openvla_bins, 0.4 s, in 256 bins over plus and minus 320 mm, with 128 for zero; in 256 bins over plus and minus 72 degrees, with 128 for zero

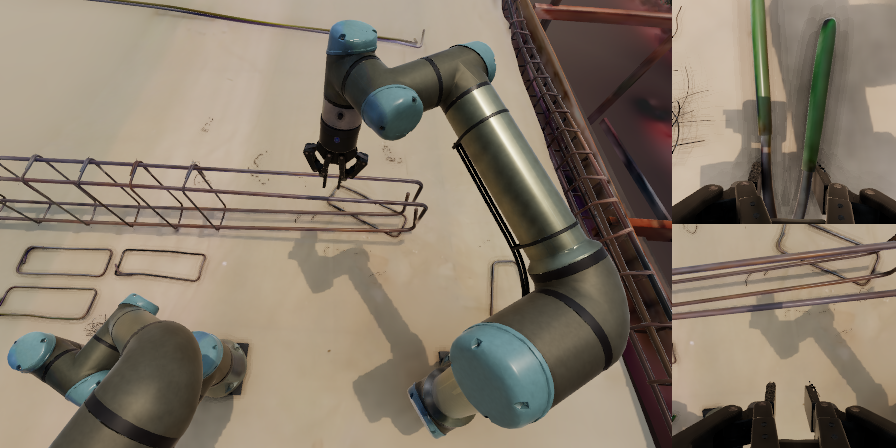R -8 -95 745, -11 60 80, 98 18 0, 28. L -608 408 917, -2 51 86, 74 58 -33, 47. Camera 1030, 1 -50 -86

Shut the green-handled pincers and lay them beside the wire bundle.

128 128 128 128 128 128 82 128 129 129 128 128 128 18
